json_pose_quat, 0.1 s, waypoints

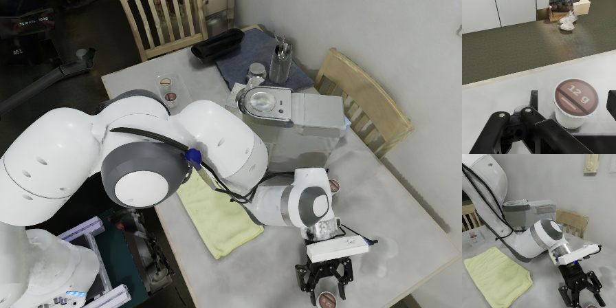R 542 -405 45, -29 -79 -54, -94 35 -1, 75. Camera 291 -336 888, 27 44 -86, 86 -51 0
{"arm": {"position": [0.542, -0.405, 0.045], "rotation": [0.394, 0.498, -0.722, 0.276], "gripper": 0.075}}

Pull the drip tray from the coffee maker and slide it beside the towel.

{"arm": {"position": [0.530, -0.367, 0.091], "rotation": [0.333, 0.414, -0.801, 0.275], "gripper": 0.074}}
